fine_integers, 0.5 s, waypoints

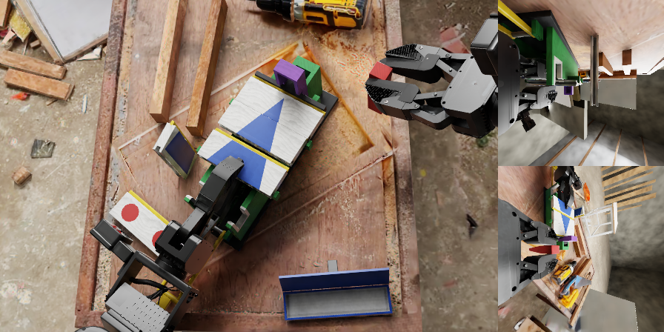R 469 -218 163, 70 57 -42, 63 -77 0, 22. L 437 11 88, 64 -77 0, 0 -1 100, 15. Camera 141 -52 849, 36 5 -93, -29 -94 -17
46912,-21825,16343,-22450,-8051,-14301,2184,43679,1059,8785,15070,5374,5424,1503

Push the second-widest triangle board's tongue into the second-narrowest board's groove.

46906,-21807,16341,-22460,-8045,-14290,566,44318,330,8650,15019,5370,5399,0
